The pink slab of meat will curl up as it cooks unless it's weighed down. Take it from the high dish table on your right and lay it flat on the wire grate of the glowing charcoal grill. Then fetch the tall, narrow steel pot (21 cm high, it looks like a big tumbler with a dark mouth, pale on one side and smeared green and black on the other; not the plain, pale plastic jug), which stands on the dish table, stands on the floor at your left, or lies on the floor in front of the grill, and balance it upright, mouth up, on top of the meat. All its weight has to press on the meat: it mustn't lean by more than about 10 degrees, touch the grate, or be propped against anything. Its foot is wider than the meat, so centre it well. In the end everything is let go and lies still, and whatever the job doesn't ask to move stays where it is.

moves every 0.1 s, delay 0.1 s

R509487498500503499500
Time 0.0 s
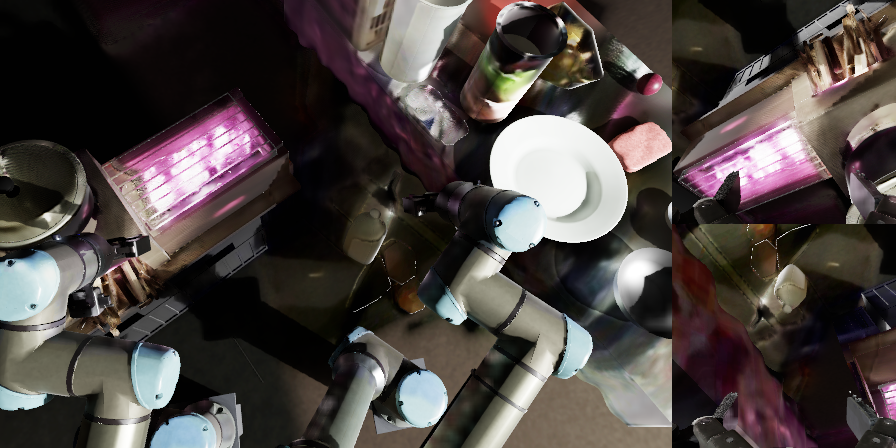C570 R561695336494586550402504480088 L413701309494589546401500486087

R526464492500510499500
R533454489499513498500
R522470493499509499500
R506491498
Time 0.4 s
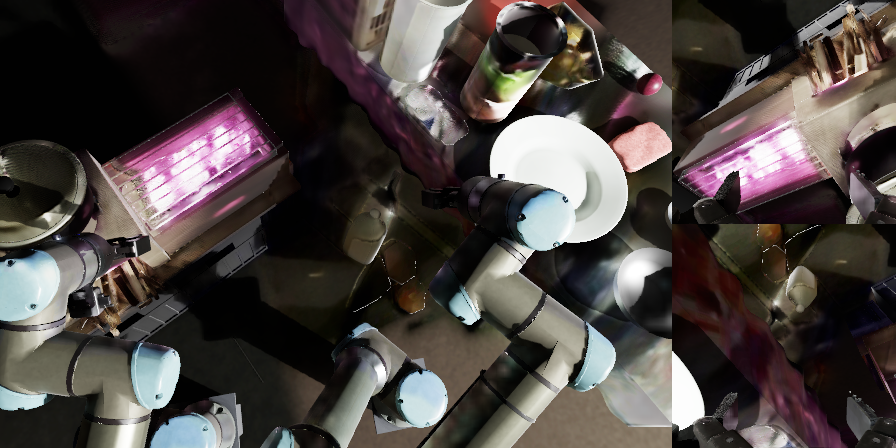C570 R569684333500586550401506491088 L413701309494589546401500486087

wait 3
R504498502
R513493507499504501500
R528485514497509503500
R543479521496515504500
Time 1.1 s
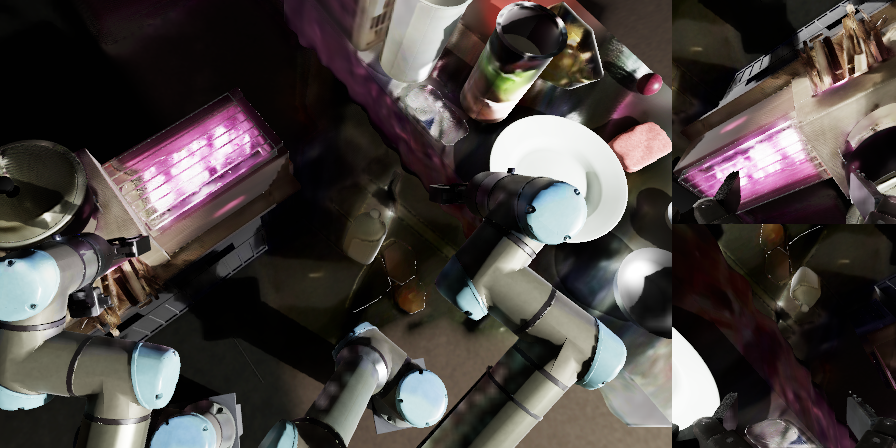C570 R574681335502587549400505496088 L413701309494589546401500486087

R558475527495518505500
R571475532494521505500
R584477536492524506500
R593482537492527506500
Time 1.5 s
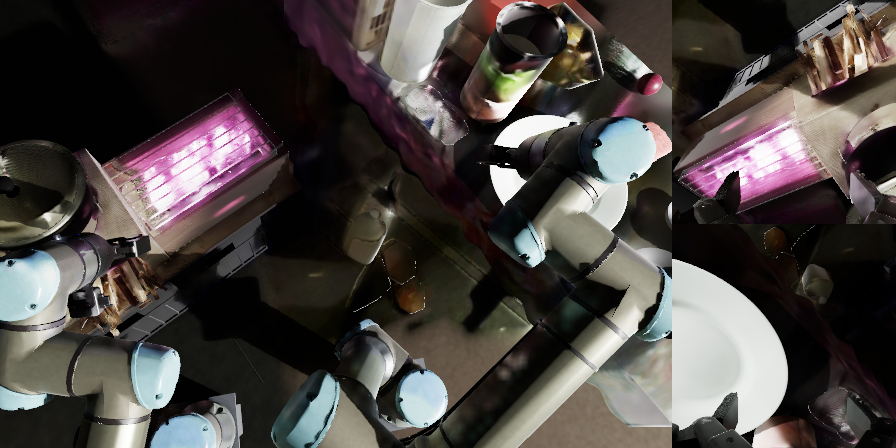C570 R594672345507590542402500518088 L413701309494589546401500486087

R600489537492528506500
R605497535493529506500
R607505532493528505500
R605513527493528504500
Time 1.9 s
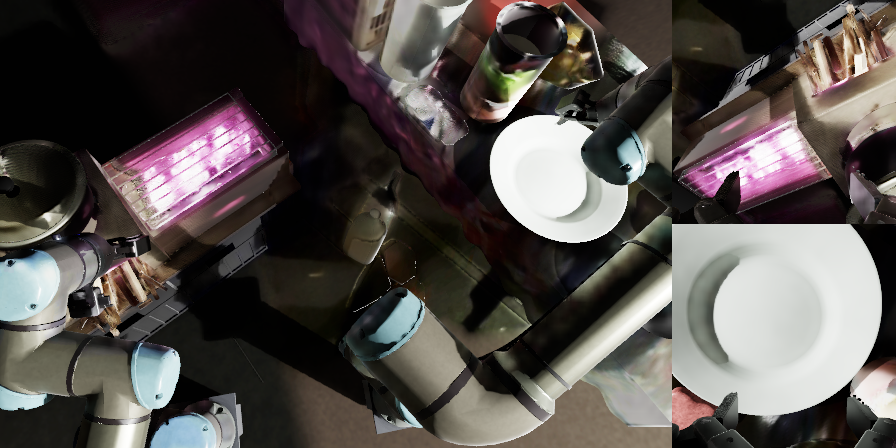C570 R631668359513595529414496551088 L413701309494589546401500486087

R599520522494526503500
R590525517494524503500
R579526511495521502500
R565525507496517502500
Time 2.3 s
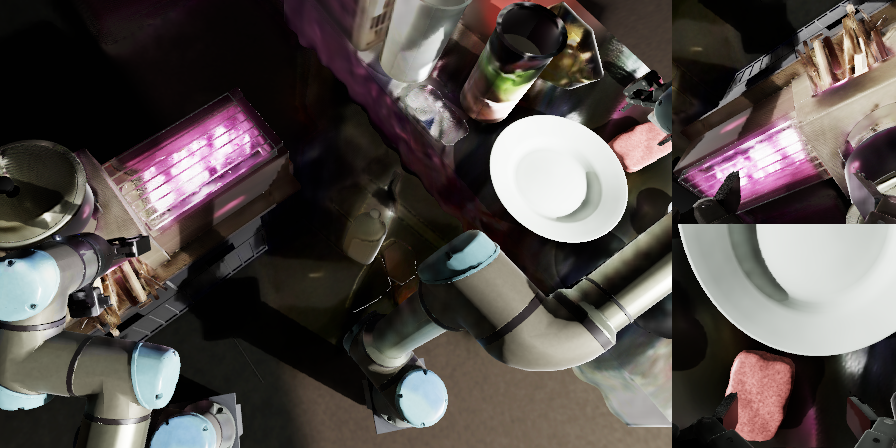C570 R666675367517597517436498576088 L413701309494589546401500486087

R549521504497513501500
R530514502498508501500
R513507501499504500500
R504502500
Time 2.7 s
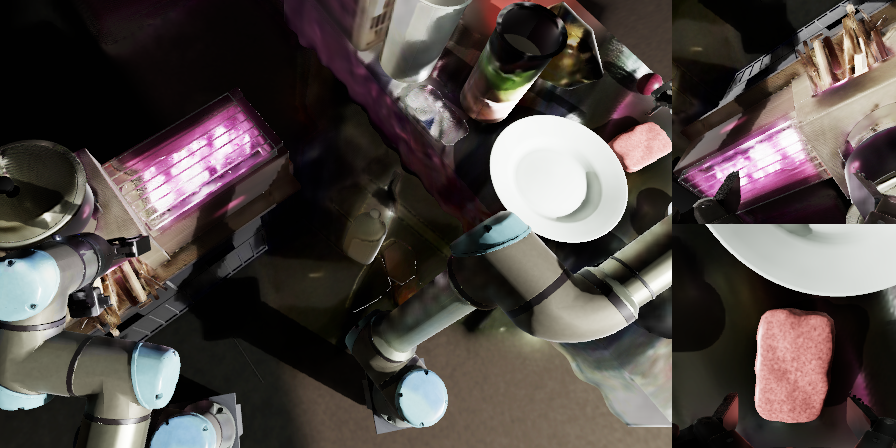C570 R682682369518598511448500585088 L413701309494589546401500486087

R501501500
hold
hold
hold
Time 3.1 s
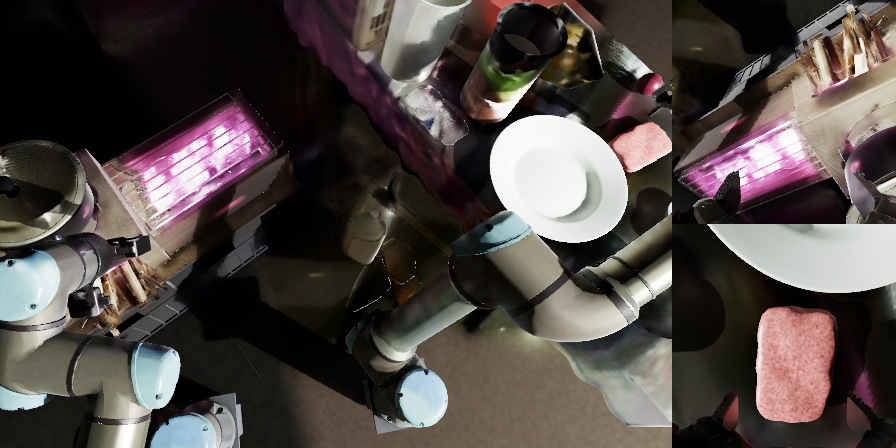C570 R683682369518598511448500586088 L413701309494589546401500486087

hold
R501509501
R501532504500502500500
R499553505500504500500
R497550503500504500500
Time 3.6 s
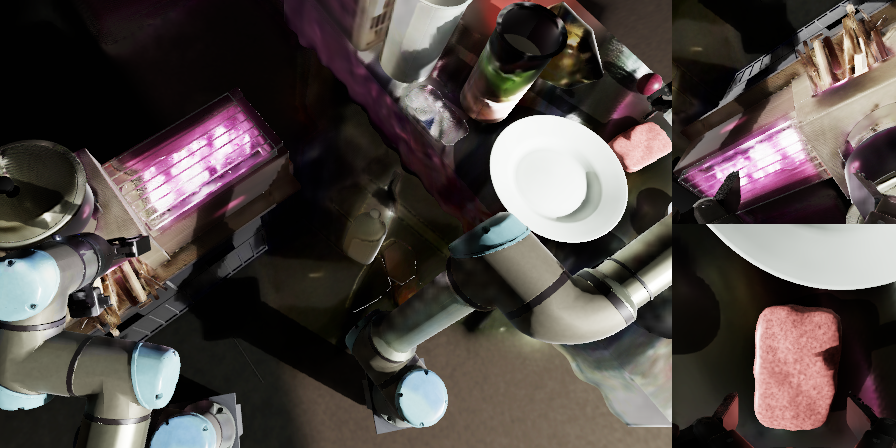C570 R683689370518598510450500586088 L413701309494589546401500486087

R497526501
R499507500
hold
hold
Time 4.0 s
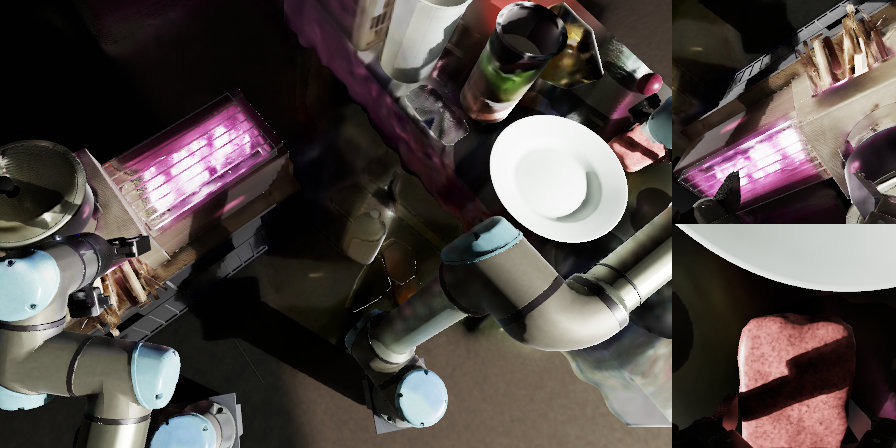C570 R682699370519598510452500588088 L413701309494589546401500486087

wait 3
R500500500500500500474
R500500500500500500474
R500500500500500500476
R501502499499500501484
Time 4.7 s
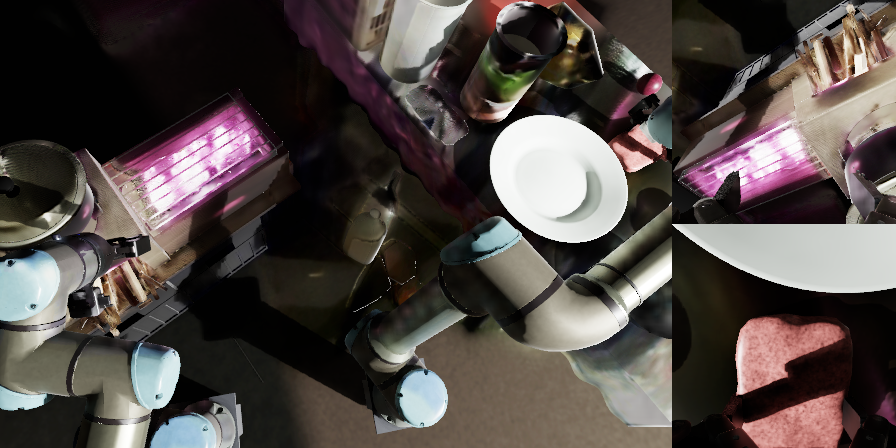C570 R682698370519598510452500588079 L413701309494589546401500486087

R501502499499500501484
R501502499500500500484
hold
hold
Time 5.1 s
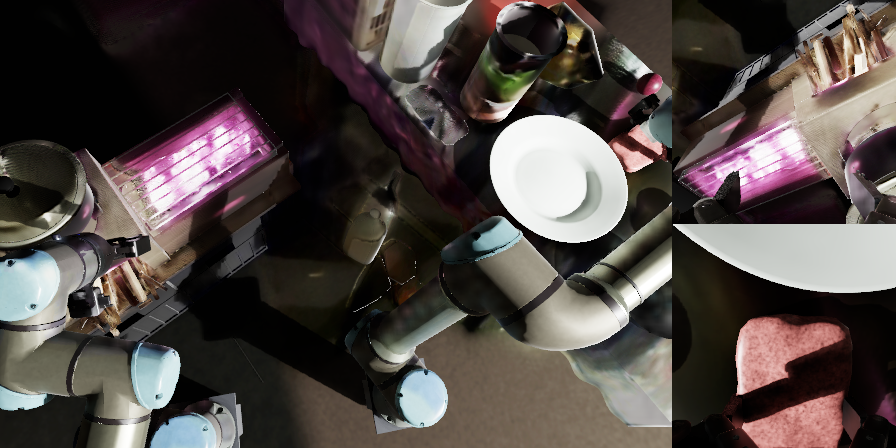C570 R682698370518598510452500588079 L413701309494589546401500486087

hold
hold
R501495499
R501489499
R501484500
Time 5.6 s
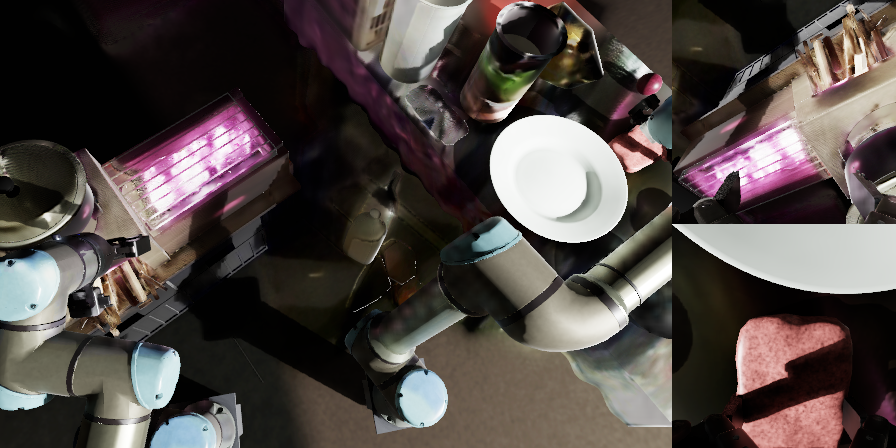C570 R682698370518598510452500588079 L413701309494589546401500486087

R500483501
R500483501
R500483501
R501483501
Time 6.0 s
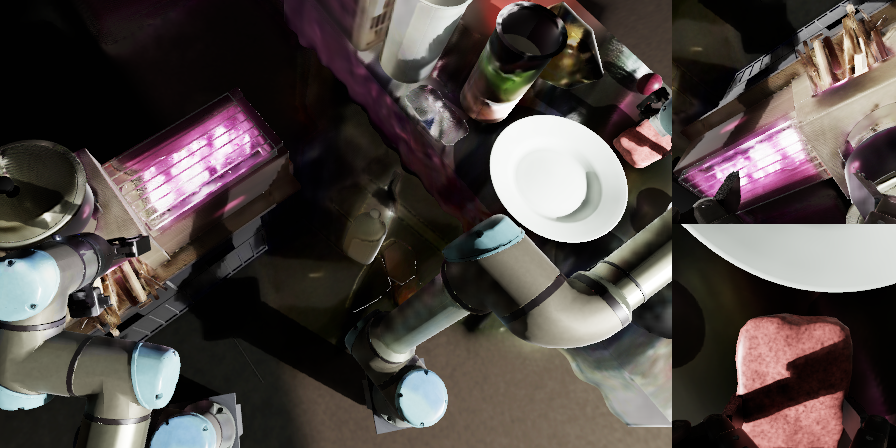C570 R682692370518598510452500588079 L413701309494589546401500486087

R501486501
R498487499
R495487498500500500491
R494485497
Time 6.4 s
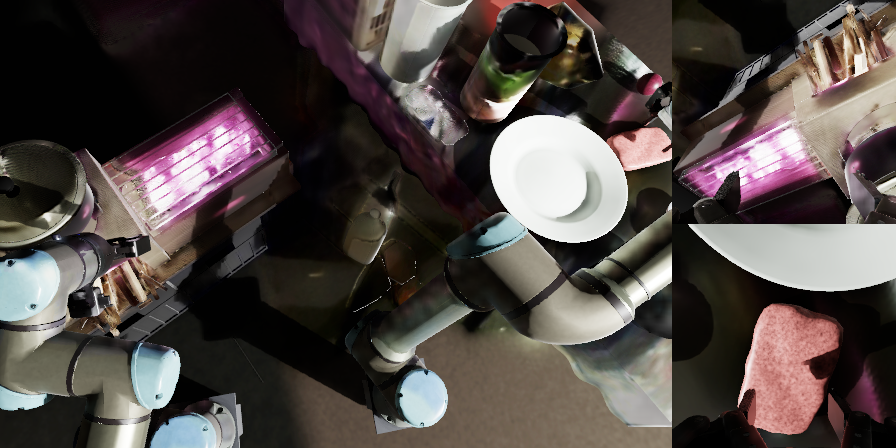C570 R682687370518598510452500588062 L413701309494589546401500486087

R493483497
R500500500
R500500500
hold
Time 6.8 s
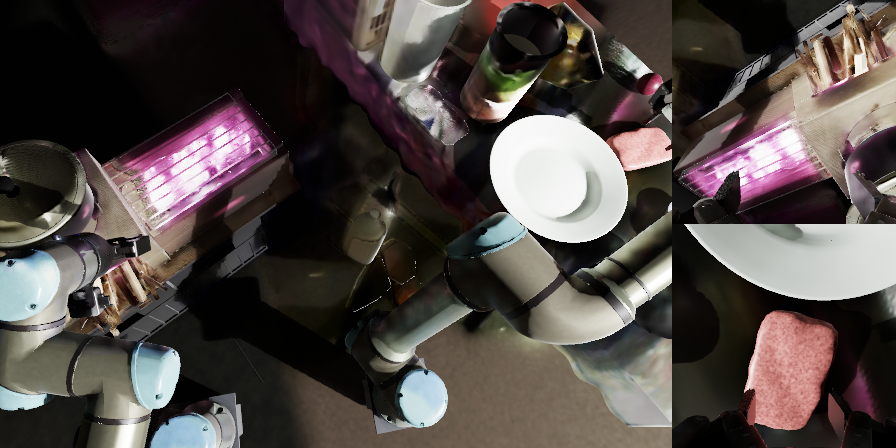C570 R681685369518598510452500588062 L413701309494589546401500486087

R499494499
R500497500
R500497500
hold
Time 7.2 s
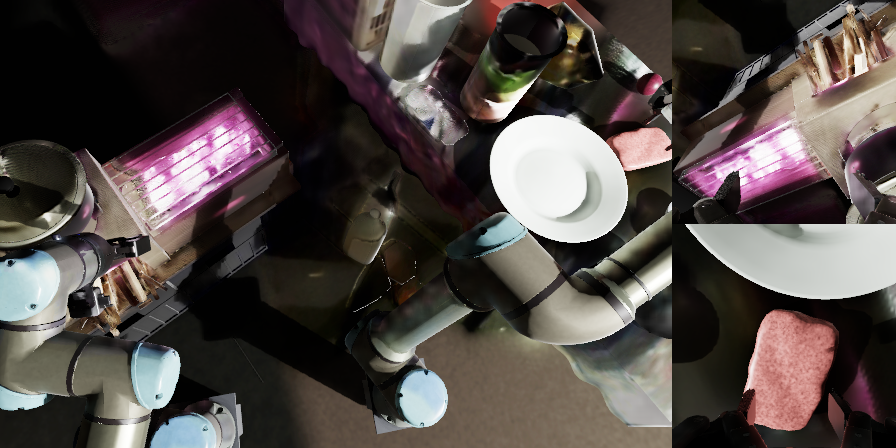C570 R681684369518598510452500588062 L413701309494589546401500486087

hold
R501502500500503500525
R501505500500505500525
R502507500500507500523
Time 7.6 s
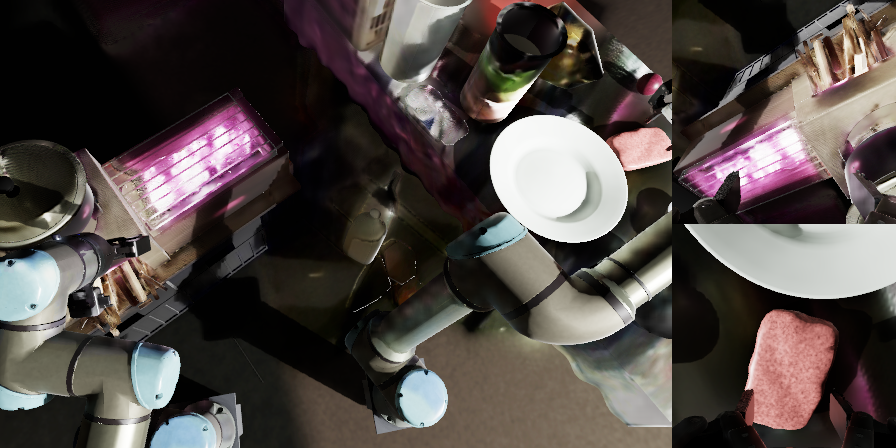C570 R681684369519598509455500589078 L413701309494589546401500486087

R501508501500506500509
R501506500500505500500
R501506500500504500500
R501504500500503500500
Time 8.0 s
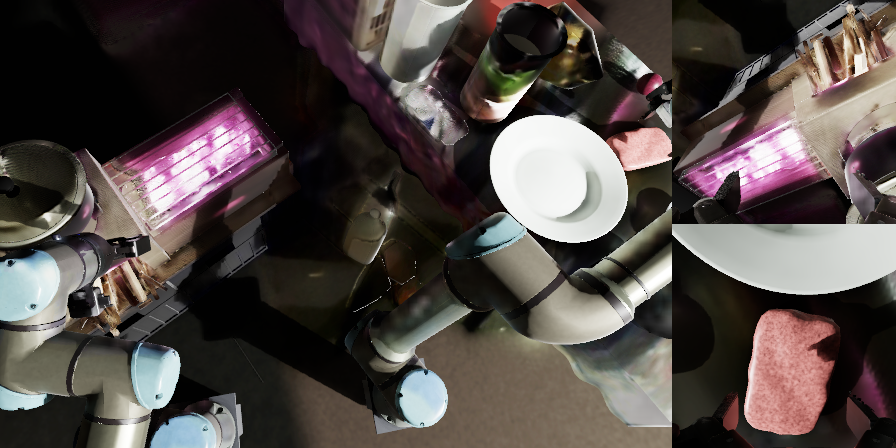C570 R681687369519598508460500592087 L413701309494589546401500486087

R501504501500503500500
R501504501
R501505501500502500500
R501506501
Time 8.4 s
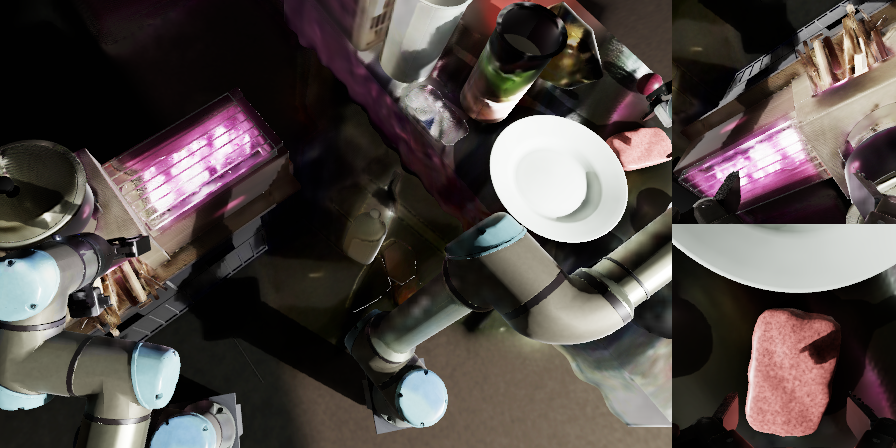C570 R682688369519598508463500593087 L413701309494589546401500486087

R501504500500502500500
R500503500500502500500
R500502500
R500503501500502500500
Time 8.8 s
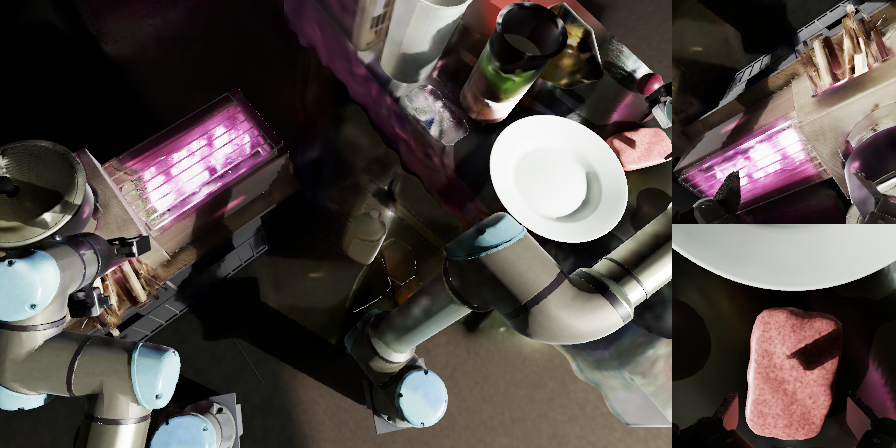C570 R682689369519598507465500594087 L413701309494589546401500486087

R500503501
R501503501500502500500
R501504500
R501503500500502500500
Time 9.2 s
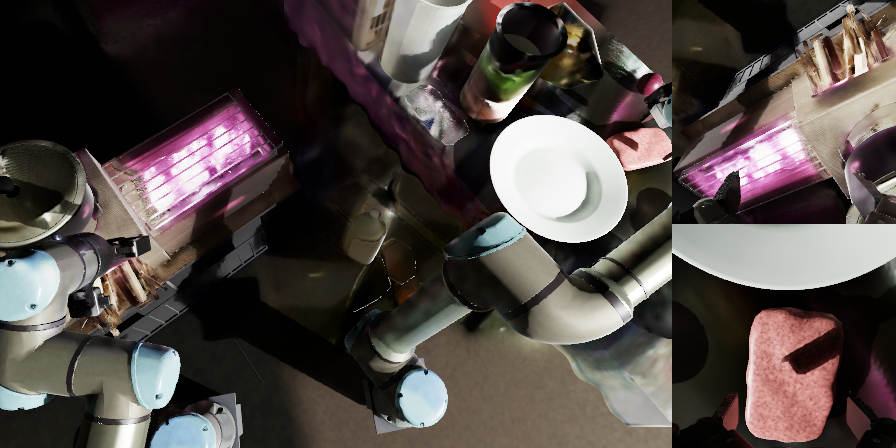C570 R682690369520598507467500594087 L413701309494589546401500486087

R501504501
R501503501500502500500
R501503501
R500503501
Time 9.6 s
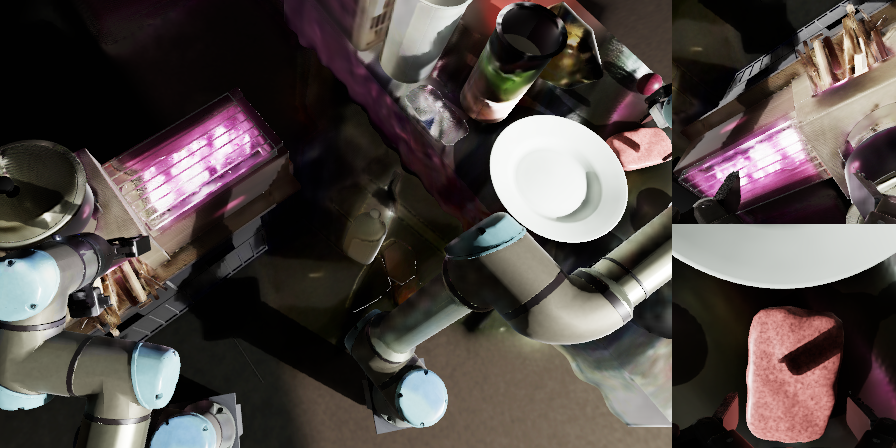C570 R683690369520598506469500595087 L413701309494589546401500486087

R500503501
R500503501
hold
hold
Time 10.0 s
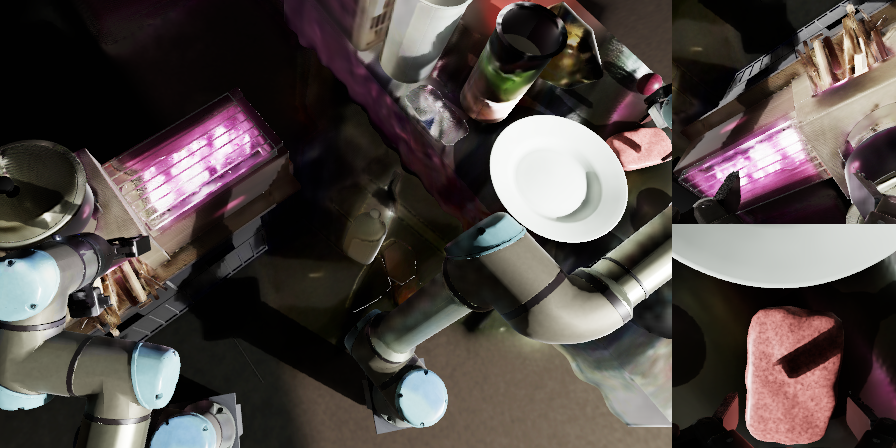C570 R683691369520598506469500595087 L413701309494589546401500486087

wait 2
R501510500500502500500
R503528500500504500500
R502534499500505500500
R500520499500503500500
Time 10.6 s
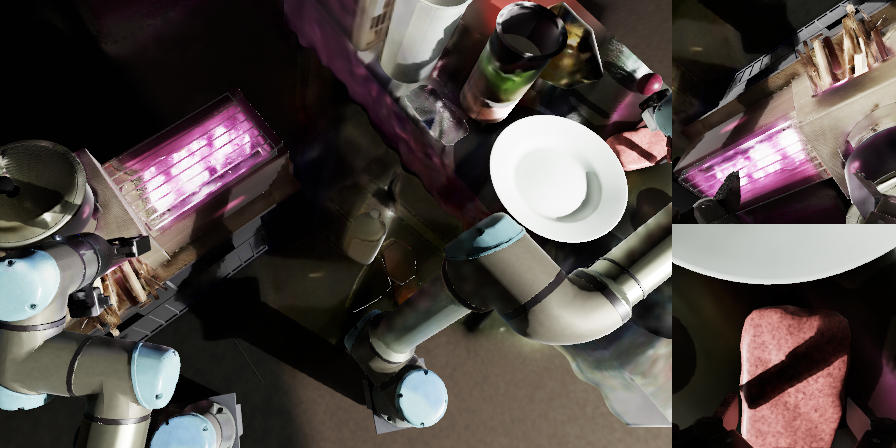C570 R684700369520598505473500596088 L413701309494589546401500486087

R499504499
R500499499
hold
hold
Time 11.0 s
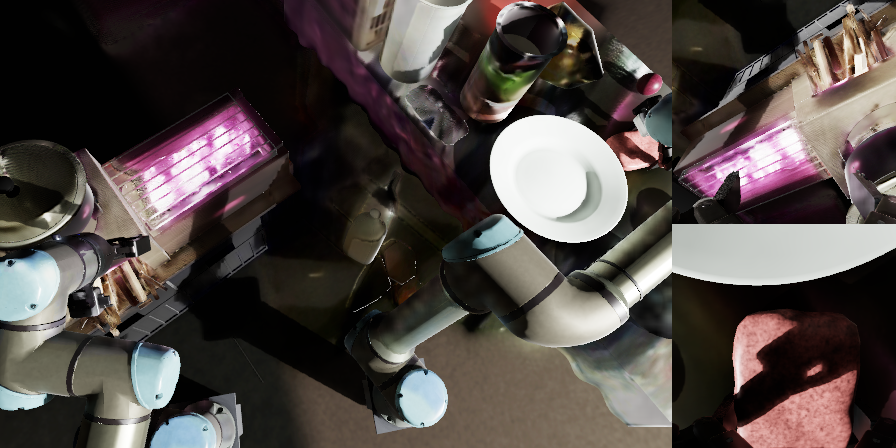C570 R684701369520598505474500597088 L413701309494589546401500486087

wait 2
R500501500
R500501500500500500473
R500501500500500500473
R500500499500500500474
R500501499500500500481
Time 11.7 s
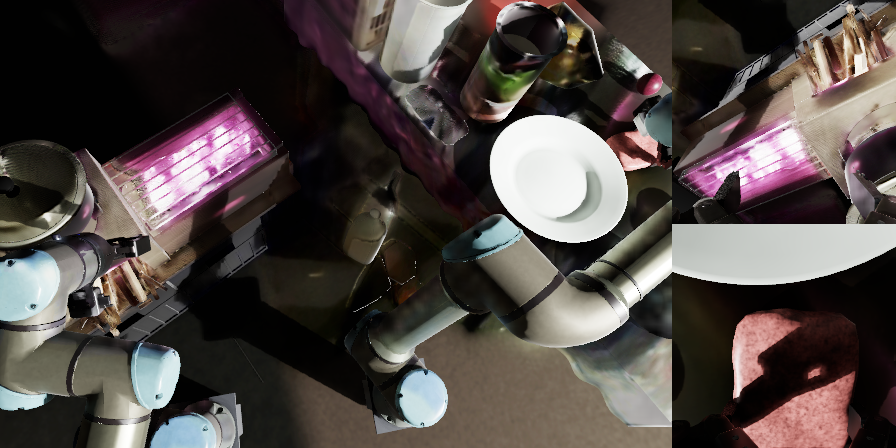C570 R684701369520598505474500597079 L413701309494589546401500486087

R500501499500500500481
R500501499500500500481
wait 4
R500495499
R500489499
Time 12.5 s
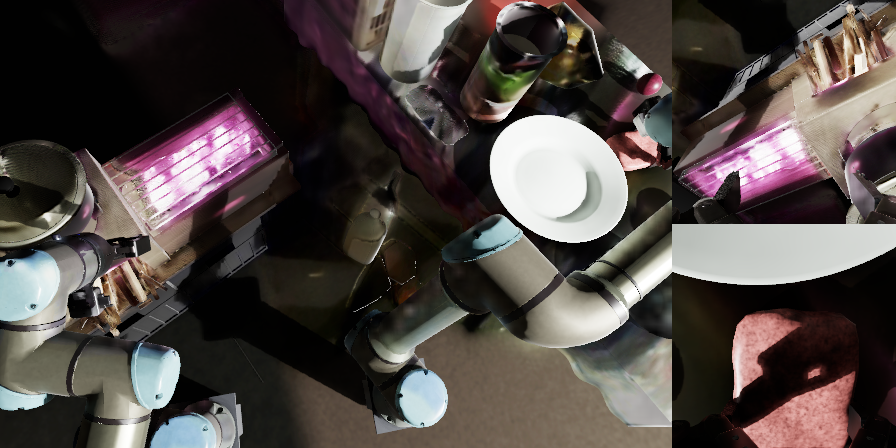C570 R684701369520598505474500596079 L413701309494589546401500486087

R500483500
R499483500
R498483500
R498483499
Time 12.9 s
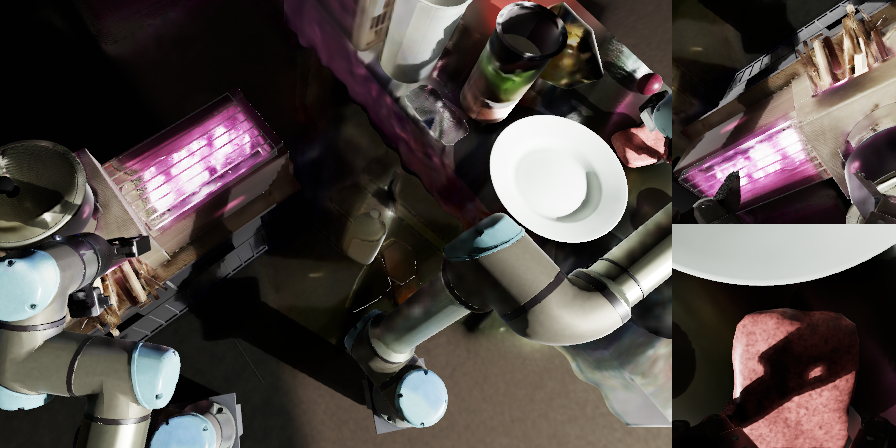C570 R683695369520598505474500597079 L413701309494589546401500486087

R498483500
R497483500
R497487500
R496487500
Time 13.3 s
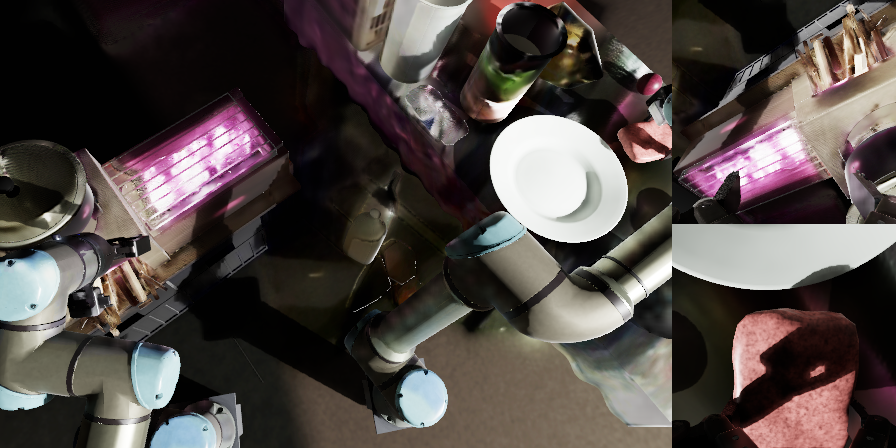C570 R683689368520598505474500597079 L413701309494589546401500486087

R495487500
R494484500
R494484499
R494484499
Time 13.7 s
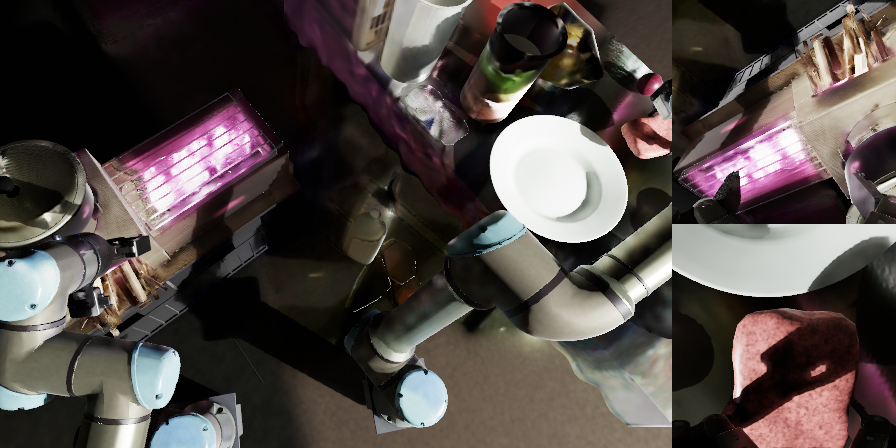C570 R681685368520598505474500597079 L413701309494589546401500486087

R494484499
R494485499
R496490500
R498496500
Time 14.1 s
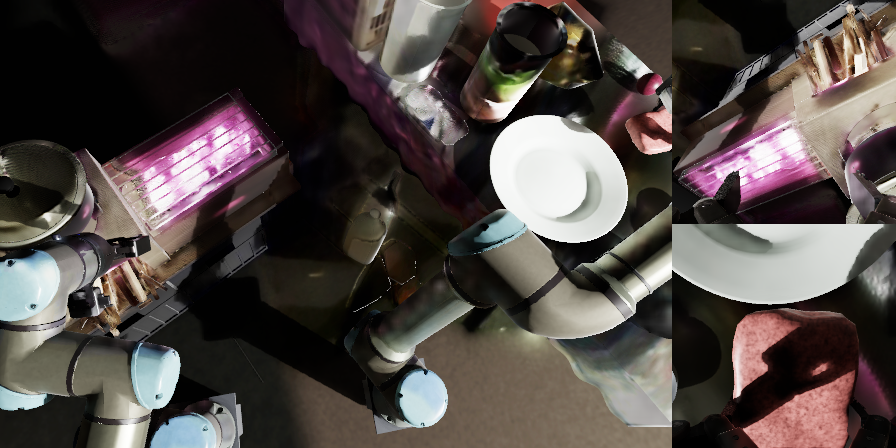C570 R679680368520598505474500597079 L413701309494589546401500486087

hold
hold
R499498501
R499498500
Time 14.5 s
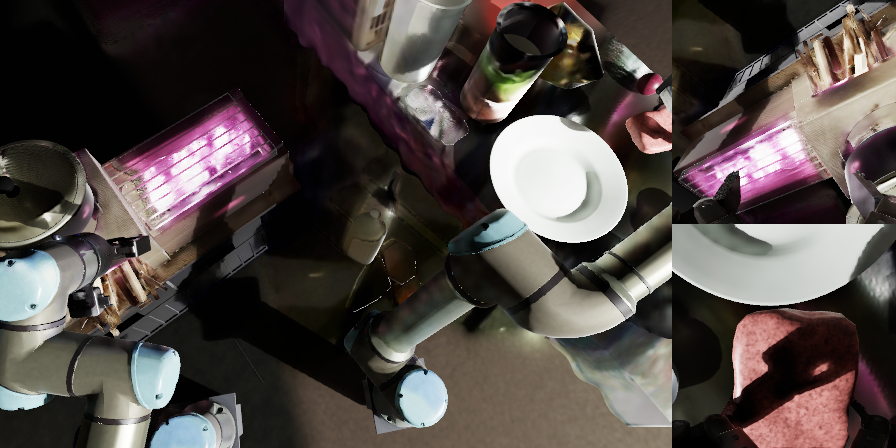C570 R679679368520598505474500597079 L413701309494589546401500486087

R499498500
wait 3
R489494500500498500490
R457479500500494500490
R412459496500487500490
